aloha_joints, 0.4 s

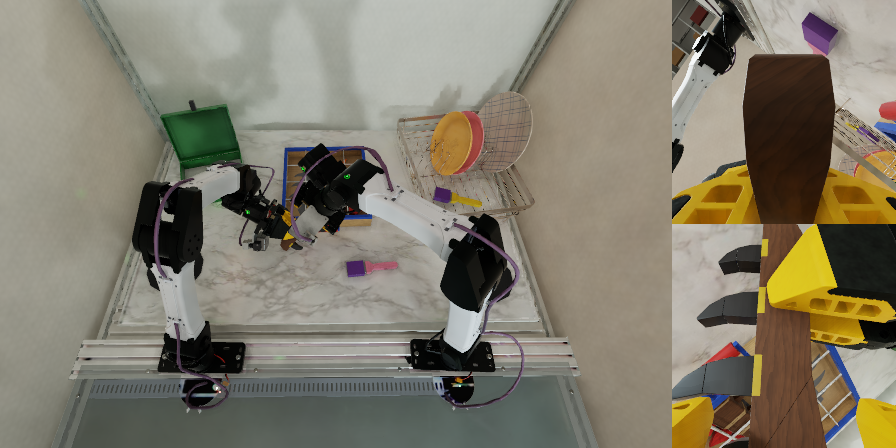R joints 49 107 97 -52 -5 -102, 306 41 181, 25 39 -88, 44 77 47, 73. L joints -11 119 82 -76 68 -105, 286 86 131, -34 -88 -34, 80 -7 -60, 21. Camera -116 -2 854, 51 -2 -86, -1 -100 2
[-0.193, 2.076, 1.427, -1.324, 1.181, -1.841, 0.23, 0.857, 1.870, 1.691, -0.908, -0.090, -1.782, 0.78]

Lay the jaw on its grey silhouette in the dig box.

[-0.193, 2.076, 1.427, -1.324, 1.181, -1.841, 0.00, 0.857, 1.871, 1.692, -0.909, -0.092, -1.783, 0.14]
